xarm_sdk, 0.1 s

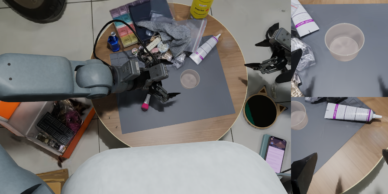R 377 -336 153, 33 47 -82, 82 -57 0, 76. L 337 -105 91, 12 -81 -57, -99 -14 0, 101. Camera 103 15 915, 21 -2 -98, -8 -100 0
right.set_servo_cartesian([376.6, -336.4, 152.6, -179.9, -35.1, 54.9])
right.set_gripper_position(635)
left.set_servo_cartesian([337.5, -105.4, 91.1, -179.6, -55.1, -82.1])
left.set_gripper_position(850)

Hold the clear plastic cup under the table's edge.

right.set_servo_cartesian([376.6, -336.4, 152.7, -179.9, -35.1, 54.9])
right.set_gripper_position(626)
left.set_servo_cartesian([339.3, -109.8, 89.3, -179.7, -55.2, -82.0])
